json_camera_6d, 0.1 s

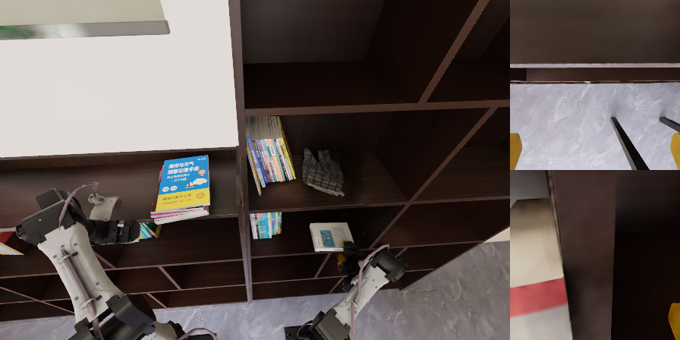R 430 389 1017, -10 -49 86, 0 87 50, 94. L -419 192 634, 0 32 95, 100 -7 3, 94. Camera 993, -1 -70 -71
{"right": {"position": [0.430, 0.389, 1.017], "rotation": [0.995, -0.051, 0.081, 0.004, 0.868, 0.496], "gripper": 0.094}, "left": {"position": [-0.419, 0.192, 0.634], "rotation": [-0.079, -0.944, 0.319, 0.997, -0.074, 0.029], "gripper": 0.094}}

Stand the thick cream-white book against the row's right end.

{"right": {"position": [0.430, 0.434, 1.016], "rotation": [0.997, 0.051, 0.062, -0.071, 0.911, 0.407], "gripper": 0.093}, "left": {"position": [-0.419, 0.191, 0.634], "rotation": [-0.078, -0.945, 0.318, 0.997, -0.073, 0.029], "gripper": 0.094}}
